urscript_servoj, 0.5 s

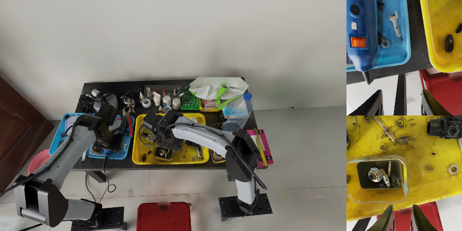R joints 53 110 96 -72 9 73, 250 -24 137, 17 -5 -98, -34 -94 -1, 19. L joints -19 83 69 -68 -1 -4, 259 219 153, 13 -3 -99, -27 -96 0, 38. Camera -113 -20 925, 55 -2 -84, -8 -100 -3
servoj([0.9221, 1.9192, 1.6710, -1.2560, 0.1628, 1.2661]) # right
rq_move(207) # right
servoj([-0.3391, 1.4529, 1.2115, -1.1936, -0.0116, -0.0625]) # left
rq_move(156) # left

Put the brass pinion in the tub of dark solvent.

servoj([0.9118, 1.8754, 1.6205, -1.2758, 0.1631, 1.2636]) # right
